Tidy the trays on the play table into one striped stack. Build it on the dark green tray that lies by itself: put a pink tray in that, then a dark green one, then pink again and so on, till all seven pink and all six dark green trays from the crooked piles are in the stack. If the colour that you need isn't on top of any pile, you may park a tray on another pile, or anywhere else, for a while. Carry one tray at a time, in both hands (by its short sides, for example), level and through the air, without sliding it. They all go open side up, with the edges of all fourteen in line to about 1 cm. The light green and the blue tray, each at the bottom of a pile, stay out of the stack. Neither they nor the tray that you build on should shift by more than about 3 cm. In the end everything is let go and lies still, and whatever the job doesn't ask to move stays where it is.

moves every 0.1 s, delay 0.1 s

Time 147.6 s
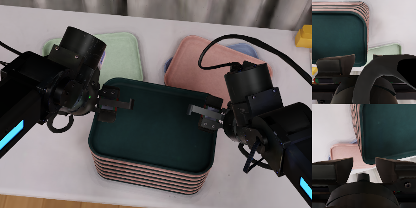C563 R542675334490588546406476524039 L486675340515593533402508520039

R542505538494505497500 L546503552505507497500
R541513540495504497500 L547510555507507497500
R540523540496504497500 L548521555507507497500
R538528540497504497500 L547526554507507497500
R535535540498504497500 L545534551507506497500
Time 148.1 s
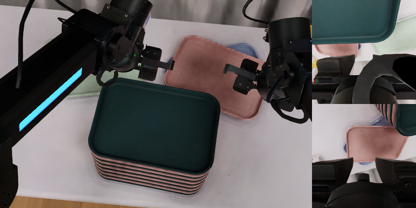C563 R562681352498592539408484535039 L505681365520590539405508530039

R534540539498505497500 L543540548506506496500
R529545533498504498500 L537545541505506496500
R527548529499504498500 L533548535505505497500
R518544521 L525543523504504497500
R512539515501501498500 L519538514503503497500
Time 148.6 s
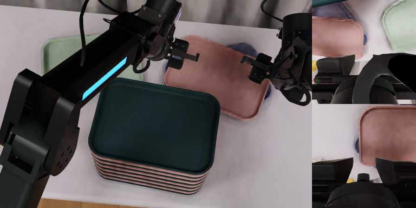C563 R575703366503594533410489542039 L520703384525586544407508537039

R506525510 L513524509502502497500
R504518505 L510516505502501498500
R503508503 L508506502
R503504502 L507502501
R503501501 L506501500
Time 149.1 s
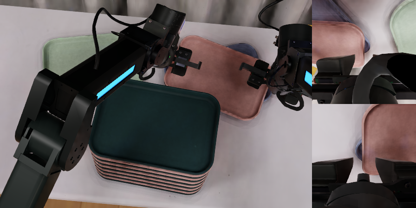C563 R577712369504594534410489542039 L523712387526585545408508538039

R503501501 L506501500
R502501500 L506501500
L506501500
L504501500
L503500500
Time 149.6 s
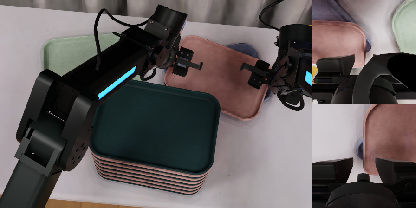C563 R578712369505594534410489542039 L523713387526585545408508539039

hold
hold
hold
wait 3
R499507501 L499507501499501499500
R499514502 L499515501
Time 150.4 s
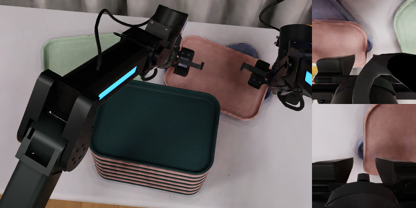C563 R578713369505594534410489542039 L524713387528585545409509539039

R499516501 L497516501
R499513500 L497513501
R499506500 L498505502
R499502500 L498502502
L498500501
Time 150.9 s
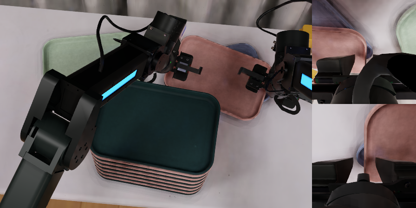C563 R578718370505594534410489542039 L524718387528585544409510539039

L498500501
L498500501
L498500501
L498500501
hold
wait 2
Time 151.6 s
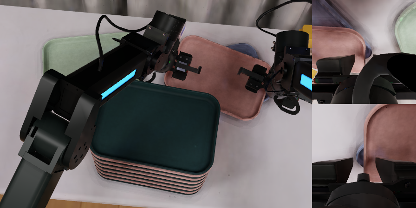C563 R578718370505594534410490542039 L524718387528585545409510540039

hold
R500500500500501500460 L500501499500500500461
R500500500500501500460 L500500499500500500460
R500500500500500500474 L500500500500500500475
R500500500500500500494 L499499500500499500494
R500499500500500500494 L499499500500499501494
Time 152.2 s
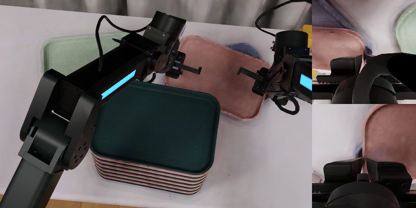C563 R577718370505594534410489542006 L524718387529585544409510540006

R500499500500500500494 L499498501500499501494
R500495500 L499494500
R501490500 L500490500
R501476499 L500476500
R501462501 L499462502
R500446501 L498446502
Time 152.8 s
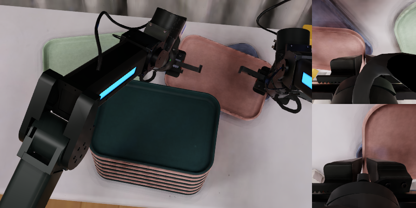C563 R577714369505594533410490542006 L524714387528586543409510540006

R499438499 L497438499
R496434495 L494434495
R495433493 L493433491
R488445485499498500494 L486445481500498501494
R482455478499497500494 L480456473500497501494
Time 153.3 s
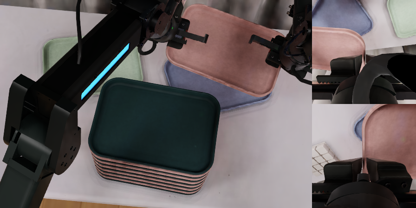C563 R576685369505594535410489541006 L522685386528585545408510539006

R473472469499495500494 L471472462500495501494
R467481464500494499494 L464482455501494500494
R463489462500494499494 L461490451502493500494
R463491463501494499494 L461491452503493500494
R463494463501494500494 L461493453503493501494
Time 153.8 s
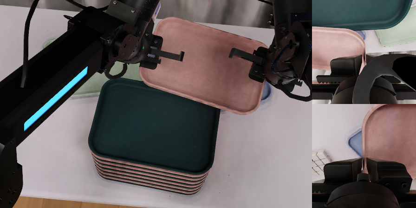C563 R560674351501594533406490532006 L505675362524586546405511529006

R463495463502494500494 L461494452503494501494
R464498464502494500494 L462497454503494501494
R465500466502495500494 L464500456503494500494
R472505474502496499494 L471505466503495500494
R478508479502497500494 L477508474503496500494
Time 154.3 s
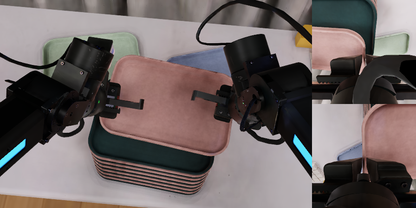C563 R544675335498594534403490524006 L488676341519586548403511521006

R488509489 L487508487503498501494
R494508496 L493506496503499501494
R498503501 L497501502503499501494
R499498502 L498497503
R499496502 L498495503
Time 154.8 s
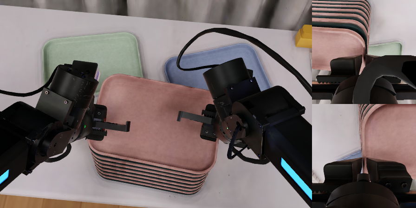C563 R540680330498594534403490522006 L484680335518585549402510518006

R499496502 L498495503
R499496502 L498495503
R500497501 L499496503
R500497501 L499497502
L499498502
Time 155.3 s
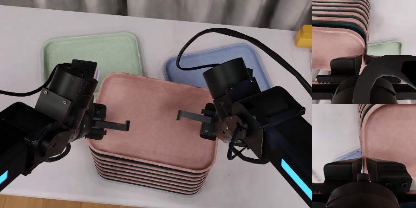C563 R540679330498594535403490522006 L484680335518585550402510518006

hold
hold
hold
R500504500499499499494 L499504499500499500494
R499509500498498499494 L498508498499498500494
R499510500 L498509498
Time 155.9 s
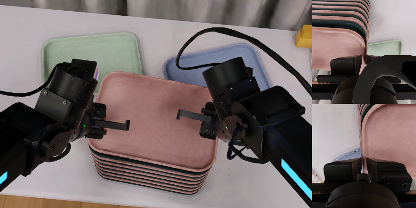C563 R539679331498594535403490521006 L483680335518585550402510518006

R500509500 L499508499
R501506499 L500506500
R501504499 L500504500
R500503499 L500502500
R500503499 L499502499
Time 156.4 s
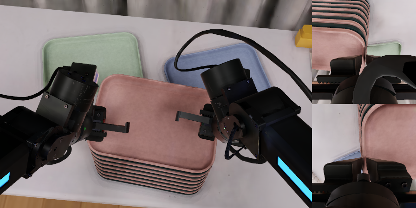C563 R539681331498594535403490521006 L483682335517585550402510517006

R500503499 L499502499
R500503499 L499502499
R500502499
R500502499
R500502499
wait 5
R500500499500500500534 L500500500500500500534
R500500499500500500534 L500500500500500500534
R500493499500500500526 L502493499499501499526
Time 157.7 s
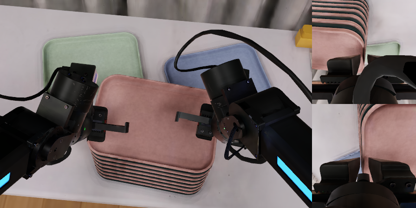C563 R540682330498594534402491520023 L482682335515585551402508516023

R498484502501500501507 L504486498499502498507
R502473501 L500476498
R507466499 L496470496
R519467493 L485472495
R528472487 L476477493
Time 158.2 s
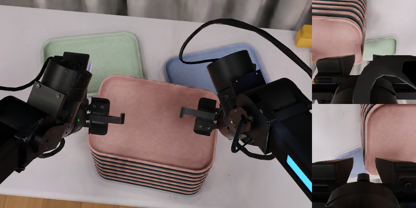C563 R543672329498594533402491520039 L479672336515584552402509515039

R534480484 L470485492
R534486483 L470489492499503499500
R525493487 L479495493499503499500
R516495492 L488497495500504498500
R507496498 L498498497500504498500
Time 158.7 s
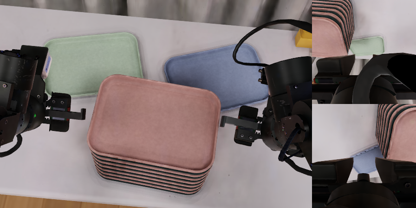C563 R556668321498595532403491521039 L465668334514585551401508514039

R502496501 L503497498500503498500
R499496503 L505498498500503498500
R499496503 L506497499500503498500
R499496503 L506497499500502498500
R499496503 L505497499500502497500
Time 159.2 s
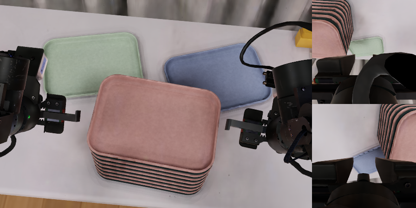C563 R557668321498595532402491520039 L464668334514585550401508515039

R500496503 L504499499
R500497503 L502499499
R500498502
R500498501
hold
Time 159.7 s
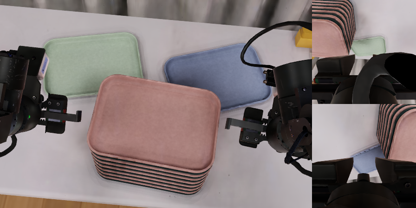C563 R557667321498594534402490520039 L465667333517585550402510516039

hold
hold
hold
hold
hold
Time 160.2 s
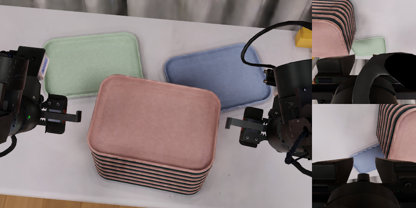C563 R557667321498594534402490520039 L465667333517585550402510516039

hold
hold
hold
hold
hold
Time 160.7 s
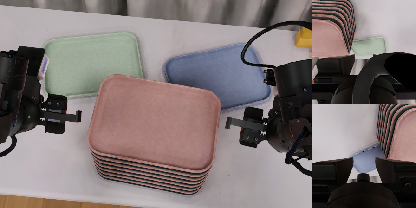C563 R557667321498594534402490520039 L465667333517585550402510516039

hold
hold
hold
